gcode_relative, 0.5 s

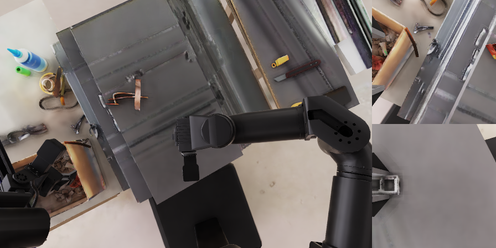R 384 -50 233, 0 0 -100, 27 96 0, 26. L 422 326 325, 11 -17 -98, -84 -55 0, 63. Camera 399 -27 1133, 2 -4 -100, -34 -94 3

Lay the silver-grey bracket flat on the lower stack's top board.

T1 G91 G1 X-0.1 Y-8.6 Z41.7 A0.2 B-0.4 C-1.7 S10.1
T2 G91 G1 X0.0 Y0.0 Z0.0 A0.0 B0.0 C0.0 S63.7
